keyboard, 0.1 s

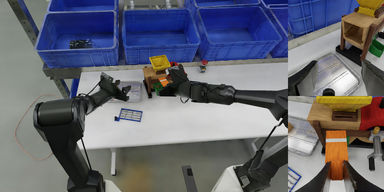R 109 572 510, -32 65 69, 93 6 37, 15. L -97 601 549, 54 34 77, 82 0 -57, 59. Camera 733, 0 78 63, 100 0 0

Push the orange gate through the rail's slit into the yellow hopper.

R> f1 w4 x15
